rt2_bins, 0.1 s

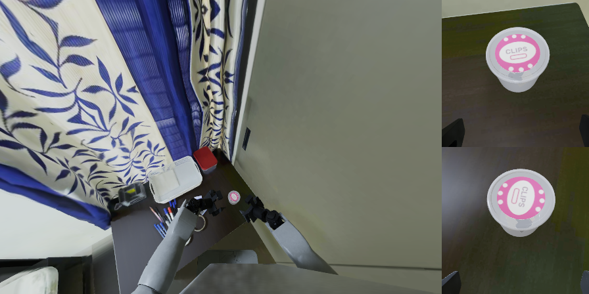R 388 -94 115, 50 49 -72, 71 -71 1, 89. L 415 60 116, 31 -70 -64, -92 -40 -1, 89. Base. Camera 159 59 1005, 60 0 -80, 0 -100 0

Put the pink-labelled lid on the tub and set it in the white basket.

0 126 125 131 128 128 128 0 128 128 128 128 128 128 1 128 128 128
